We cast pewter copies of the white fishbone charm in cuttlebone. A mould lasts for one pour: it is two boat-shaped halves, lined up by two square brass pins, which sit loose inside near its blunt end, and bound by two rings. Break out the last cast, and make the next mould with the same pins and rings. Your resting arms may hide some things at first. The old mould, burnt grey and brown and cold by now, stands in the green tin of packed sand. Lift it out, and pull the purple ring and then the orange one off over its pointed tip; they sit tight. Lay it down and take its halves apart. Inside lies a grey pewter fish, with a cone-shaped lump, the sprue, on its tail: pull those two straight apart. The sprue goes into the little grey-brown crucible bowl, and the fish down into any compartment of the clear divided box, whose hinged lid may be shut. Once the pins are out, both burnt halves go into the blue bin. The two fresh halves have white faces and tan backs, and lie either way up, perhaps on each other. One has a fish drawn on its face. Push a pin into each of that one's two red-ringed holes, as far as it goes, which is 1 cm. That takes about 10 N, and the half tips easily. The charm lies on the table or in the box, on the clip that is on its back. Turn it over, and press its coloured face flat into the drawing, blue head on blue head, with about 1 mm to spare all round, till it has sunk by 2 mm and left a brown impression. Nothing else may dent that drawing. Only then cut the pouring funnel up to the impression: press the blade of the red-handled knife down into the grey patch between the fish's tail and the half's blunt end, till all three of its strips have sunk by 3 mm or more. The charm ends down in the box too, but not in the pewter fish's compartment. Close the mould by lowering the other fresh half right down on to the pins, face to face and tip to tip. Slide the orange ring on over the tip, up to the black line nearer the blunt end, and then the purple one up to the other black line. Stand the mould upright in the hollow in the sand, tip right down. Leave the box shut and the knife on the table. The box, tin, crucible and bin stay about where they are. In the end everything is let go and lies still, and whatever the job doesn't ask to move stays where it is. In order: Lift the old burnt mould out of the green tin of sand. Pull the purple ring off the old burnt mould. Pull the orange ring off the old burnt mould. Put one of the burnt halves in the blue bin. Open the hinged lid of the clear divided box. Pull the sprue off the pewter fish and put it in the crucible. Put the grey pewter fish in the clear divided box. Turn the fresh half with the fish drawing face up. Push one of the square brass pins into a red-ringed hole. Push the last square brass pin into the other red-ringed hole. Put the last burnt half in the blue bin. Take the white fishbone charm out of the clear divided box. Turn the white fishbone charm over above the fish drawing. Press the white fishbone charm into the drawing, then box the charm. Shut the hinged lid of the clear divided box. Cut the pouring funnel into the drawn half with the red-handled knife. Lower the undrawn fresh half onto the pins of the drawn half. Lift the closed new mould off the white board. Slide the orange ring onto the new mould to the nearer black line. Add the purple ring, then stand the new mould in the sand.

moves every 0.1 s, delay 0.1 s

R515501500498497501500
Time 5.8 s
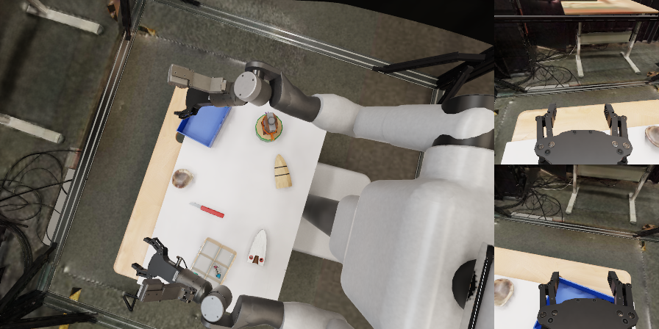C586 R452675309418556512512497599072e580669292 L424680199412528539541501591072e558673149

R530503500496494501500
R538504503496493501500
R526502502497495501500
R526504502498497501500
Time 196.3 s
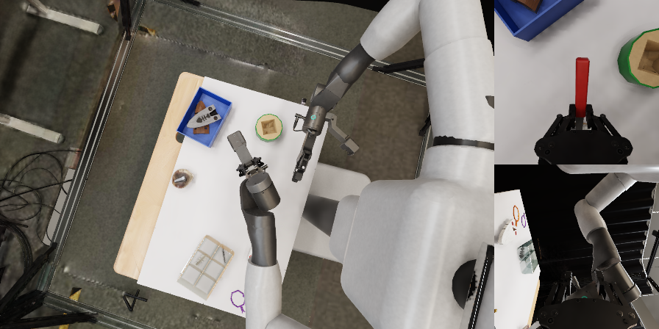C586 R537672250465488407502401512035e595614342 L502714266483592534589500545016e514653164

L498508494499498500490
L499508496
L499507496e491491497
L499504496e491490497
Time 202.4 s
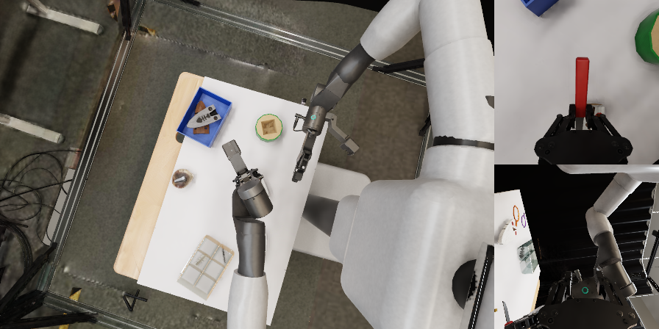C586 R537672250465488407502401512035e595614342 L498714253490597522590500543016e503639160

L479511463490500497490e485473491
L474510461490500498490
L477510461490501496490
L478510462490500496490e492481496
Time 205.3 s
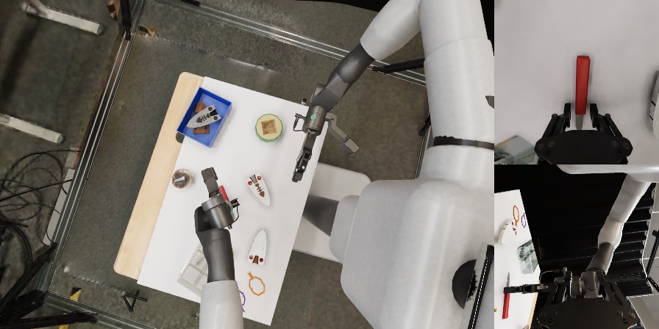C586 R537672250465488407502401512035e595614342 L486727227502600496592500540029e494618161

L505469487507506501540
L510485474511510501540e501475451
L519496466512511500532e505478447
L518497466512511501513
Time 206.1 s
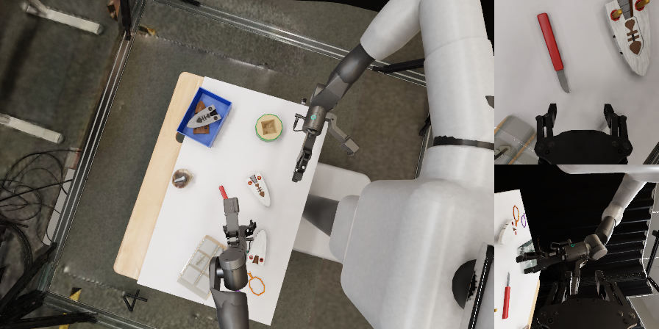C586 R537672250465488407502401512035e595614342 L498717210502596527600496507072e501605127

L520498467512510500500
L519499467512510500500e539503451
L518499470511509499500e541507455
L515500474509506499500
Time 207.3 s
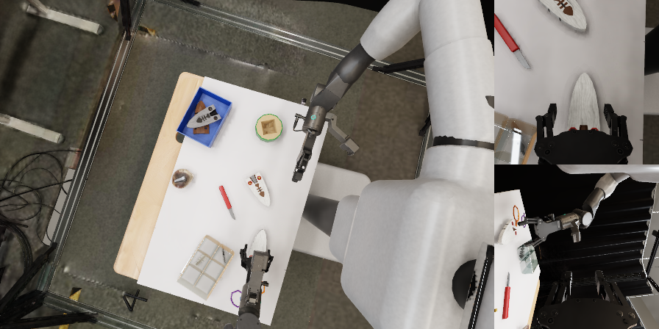C586 R537672250465488407502401512035e595614342 L511715191513583554597500476072e526606100

L503501489502501499500
L503501490502501499500
L501501492e510502495
L500501494e508503496
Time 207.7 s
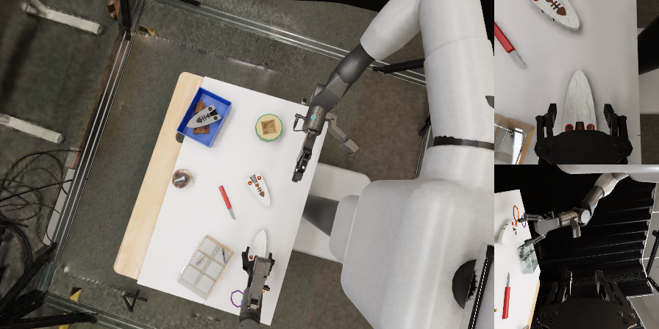C586 R537672250465488407502401512035e595614342 L513715189515581556596500473072e528606099

L499500496
L499501496
L499501496
L499501496
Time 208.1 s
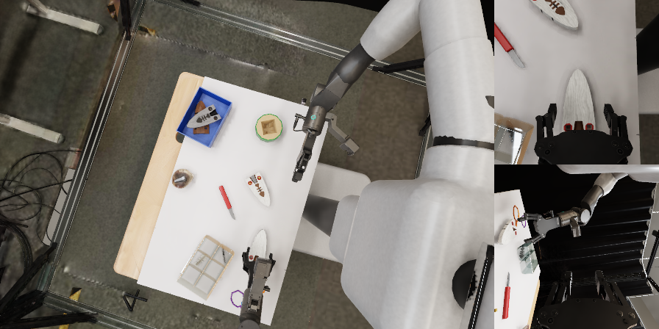C586 R537672250465488407502401512035e595614342 L513715189515581556597500474072e529607098

L499500497
L499500498
hold
hold
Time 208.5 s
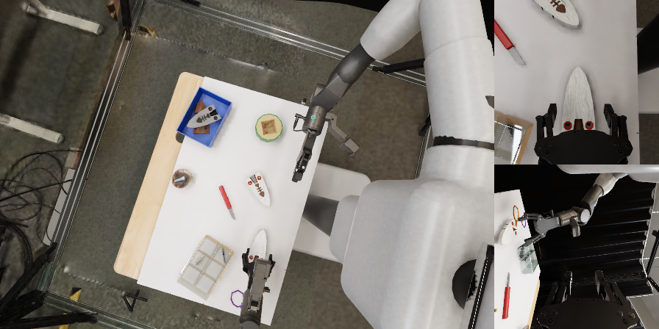C586 R537672250465488407502401512035e595614342 L513715188515582556597500475072e529607098

hold
L500509503
L501515506
L504516510
L504513510
L504509508
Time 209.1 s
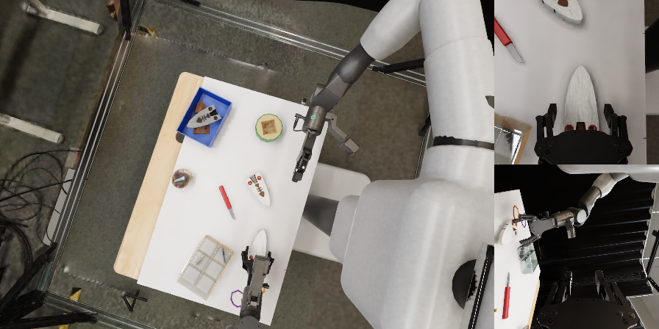C586 R537672250465488407502401512035e595614342 L512721190514582556597500476072e526609100

L504508507
L503507506
L503508506
L503507506
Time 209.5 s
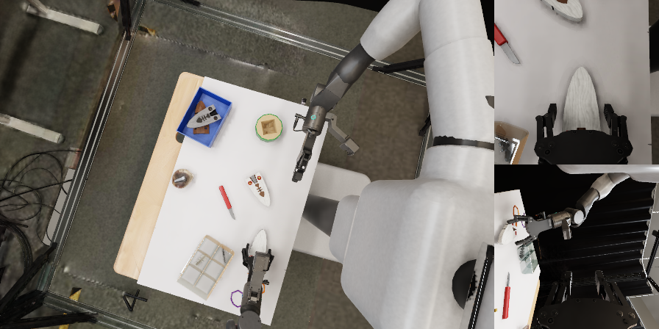C586 R537672250465488407502401512035e595614342 L512724191514582556597500476072e523610102

L504507507
L503506506
L503503505500501500460
L503501504500501500460
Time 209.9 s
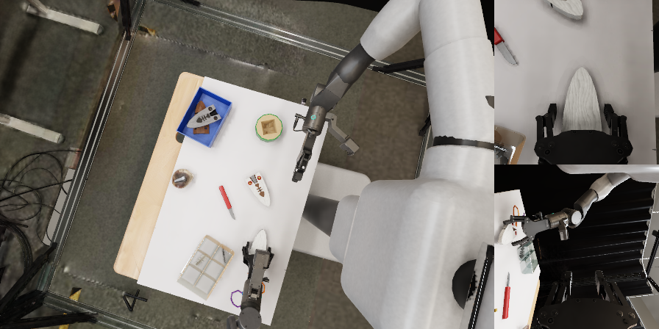C586 R537672250465488407502401512035e595614342 L512726191514582555597500476066e522612103

L503500505500501500460
L503500505501501500460
L503500505501501500460
L503500504500502500460
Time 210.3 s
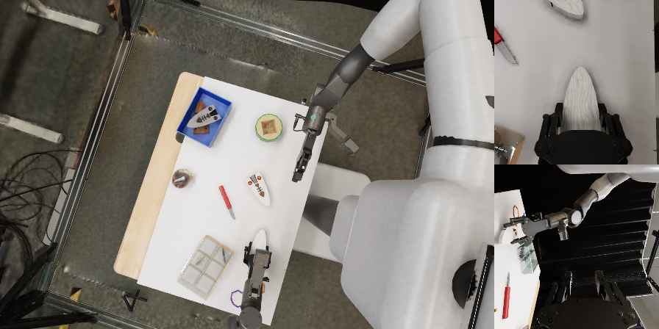C586 R537672250465488407502401512035e595614342 L513726192514582556597500476053e522612103

L502500503
L501500502
hold
hold
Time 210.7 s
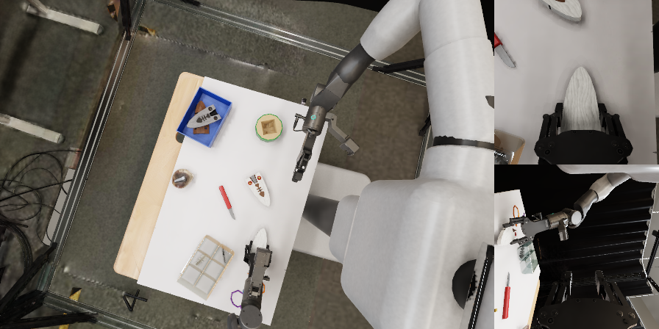C586 R537672250465488407502401512035e594614342 L513726192514582555597500475053e522611103

hold
R495500497498499493537 L500485500
R491500495495497485537 L500470500
R493499496496498490525 L496475499
R492500496497498491507 L492479502506495498490
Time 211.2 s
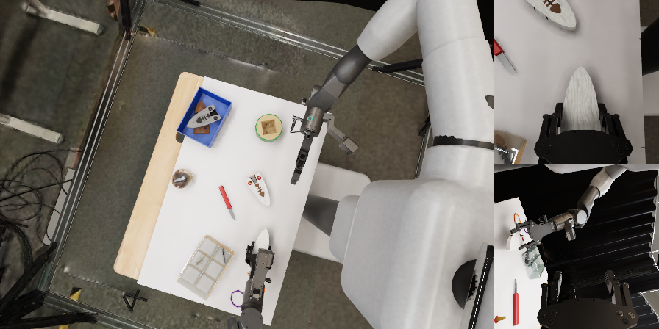C586 R535672249465488407488402517071e592614341 L514718193515582555596500473053e524609101

R490500494495497485500 L492476504511493494490
R488499493494497483500 L487476504513491493490
R489500494495497483500 L486480504514490493490
R489500493495496483500 L487482504514490493490
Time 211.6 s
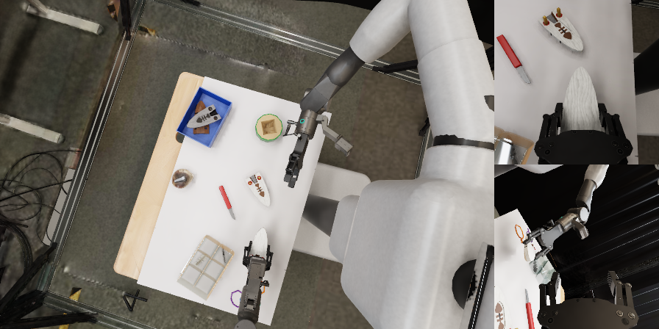C586 R531672247466489407465409523072e588616341 L512709197518568571598494482053e527608099

R489500493494496483500 L489483504514490492490
R489500493494497483500 L489483504514490492490
R489501494495497483500e489504498 L489484504514491492490
R490500494495496483500 L489484505514491492490
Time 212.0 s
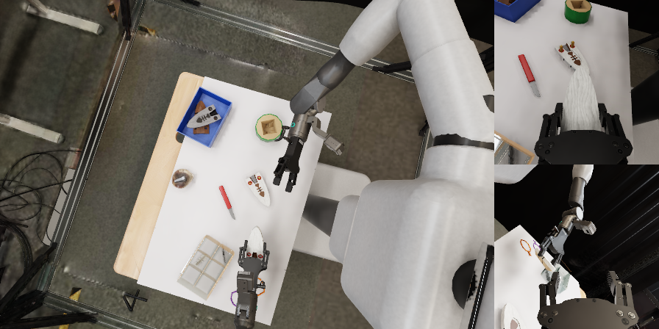C586 R526672244468490406442424528072e582617340 L508701200515549586598484492053e528609099

R489499493494497483500 L490484506514491493490
R490500493494496483500 L492483508514492493490e501509501
R491501493495496483500 L492483508514492492490
R490501494495496483500 L492482509515492492490
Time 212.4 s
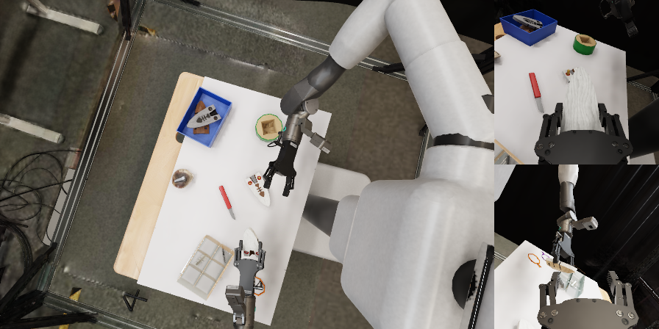C586 R521672241469489406423444532072e575617339 L504693204508529595596473500053e528612099

R491501494495496482500 L493483508515493492490
R491501494495496482500e482498494 L493483508514493492490
R492501494495496483500e484499494 L492483509514492492490
R490500494494496483500 L492482509515492492490
